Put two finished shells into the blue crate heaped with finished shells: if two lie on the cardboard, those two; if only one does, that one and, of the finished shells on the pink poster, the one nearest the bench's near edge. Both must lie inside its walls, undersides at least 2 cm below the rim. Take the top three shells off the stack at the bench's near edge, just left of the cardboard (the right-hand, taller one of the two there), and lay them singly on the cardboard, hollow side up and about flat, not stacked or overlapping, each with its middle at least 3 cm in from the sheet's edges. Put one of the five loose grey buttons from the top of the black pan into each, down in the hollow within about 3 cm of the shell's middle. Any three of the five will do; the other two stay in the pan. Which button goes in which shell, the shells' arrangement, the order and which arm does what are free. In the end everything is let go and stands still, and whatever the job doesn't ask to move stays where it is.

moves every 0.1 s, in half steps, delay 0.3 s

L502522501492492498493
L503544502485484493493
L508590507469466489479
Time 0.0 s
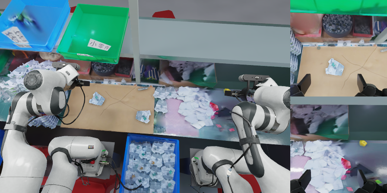C566 R624694341504588548600499493090e596651192 L407695356504588546600499493090e409651205

L512626512455452485486
L515662518449436483473
L516682524444426485487
L516696531449416488476
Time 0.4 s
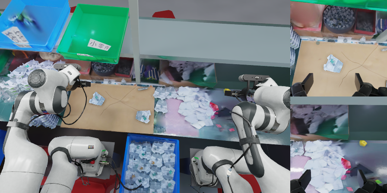C566 R624694341504588548600499493090e596651192 L408703355504592540600495502075e410647209

L517704534454412491489
L519706535462408493482
L522704534471406494493
L523682532481412496491
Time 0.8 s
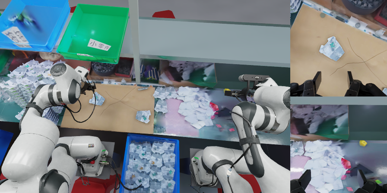C566 R624694341504588548600499493090e596651192 L410729356501599516592493539049e415632230

L524660531489420496500
L520620528496436495500
L517586526499450497500
L510552522501466498500
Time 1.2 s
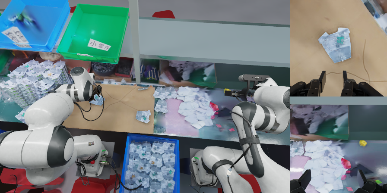C566 R624694341504588548600499493090e596651192 L413759358498600501565500576036e417623261

L506528517503476499500
L502510515503486499500
L502500513502492501500
L500496512502494501500
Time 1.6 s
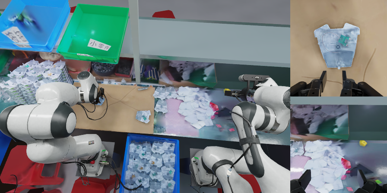C566 R624694341504588548600499493090e596651192 L415775360500600498544501590034e415623280

L501496510
L502496508
L502498508
L500498507
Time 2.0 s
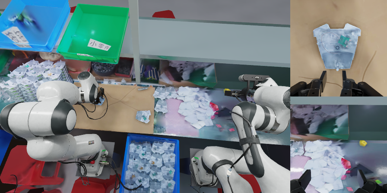C566 R624694341504588548600499493090e596651192 L415776361501600499541501591034e414624282

L500498504
hold
hold
hold
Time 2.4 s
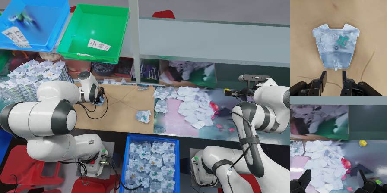C566 R624694341504588548600499493090e596651192 L415775362501600499540501592034e414624282

L497526501
L495552504
L495564504
L496568502
L498552503
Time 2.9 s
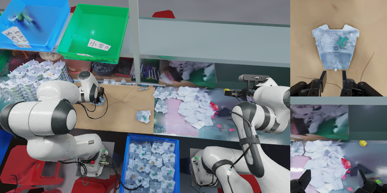C566 R624694341504588548600499493090e596651192 L415776362500600500539500592034e414624284

L497534505
L496516507
L492506505
L492500502502500501495
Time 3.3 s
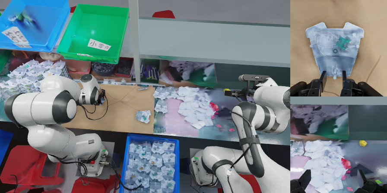C566 R624694341504588548600499493090e596651192 L415784362500600499540501592034e412626292

L490500501502500501495
L491500499502500501488
L491500499502500501492
L491502499502500501471
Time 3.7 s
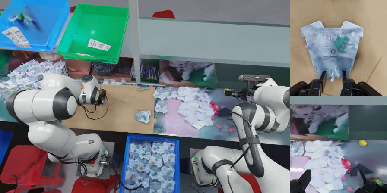C566 R624694341504588548600499493090e596651192 L416786363501600499540501592032e411627295

L491502499502500501479
L492504498502500501480
L496504495502500501494
L500488496500502500495
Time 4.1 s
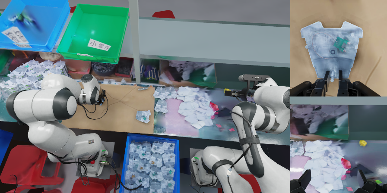C566 R624694341504588548600499493090e596651192 L415786363501600499540501592014e411627295

L504474493500502500495
L504454493
L504436493
L505434491
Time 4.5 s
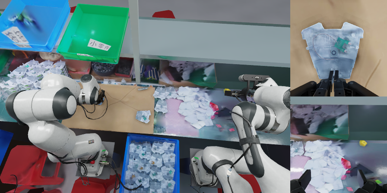C566 R624694341504588548600499493090e596651192 L414786364500600500539500592006e411627295

L508436491
L512450488
L514466485
L515476483
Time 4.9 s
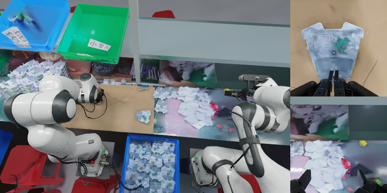C566 R624694341504588548600499493090e596651192 L413782364499600500538500592006e412626292

L513482482
L513484482
L513484482
L512484484
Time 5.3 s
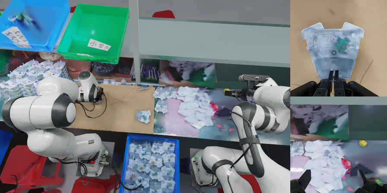C566 R624694341504588548600499493090e596651192 L413779365499600501538500592006e413625288

L507484488
L502488492
L500494496
hold
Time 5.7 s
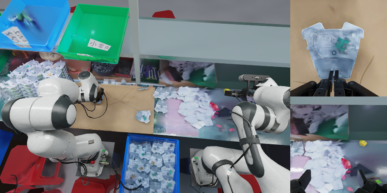C566 R624694341504588548600499493090e596651192 L414778364500600499540501592006e413625287

L499504502
L501506503
L501506505
L501506505
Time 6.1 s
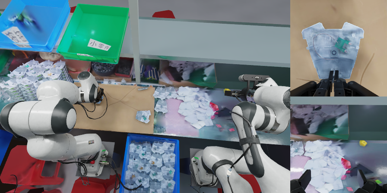C566 R624694341504588548600499493090e596651192 L414776362500600500540500591006e414624283

L501506505
L501506505
L501506505
L501506505
L519498495497504501495
L537490485496508502495
L577476465494516506495
L608462448493524508495
L642454431493528512495
L660450421495532516495
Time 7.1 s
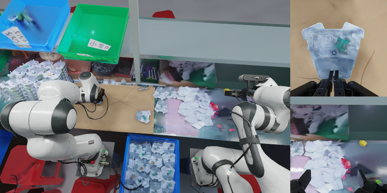C566 R624694341504588548600499493090e596651192 L417776361500600498543501590006e415624283

L670458415496532519495
L673468415496532519495
L673478415495532516495
L675484419495534513495
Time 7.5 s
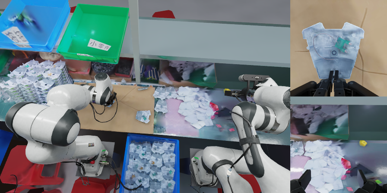C566 R624694341504588548600499493090e596651192 L440773352495600493559508581006e420623277

L672490412495534509495
L672496405496534507495
L662502390496534502495
L654504380499536502495
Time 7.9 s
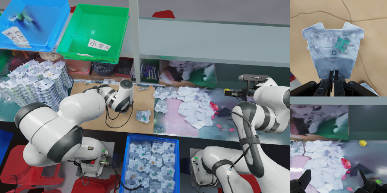C566 R624694341504588548600499493090e596651192 L468770337487599492573514567006e425623272

L630506368503536499495
L611506362505534499495
L582514356507532497495
L563520353509530493495
